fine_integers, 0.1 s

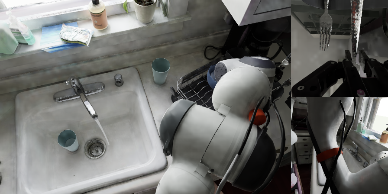R 223 -739 245, -20 -91 -37, 98 -21 -2, 20. Camera 53 27 993, 41 -27 -87, -55 -83 0
22277,-73941,24459,16561,13638,-11461,2028

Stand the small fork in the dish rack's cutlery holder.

22826,-74749,20268,16829,13968,-10895,0
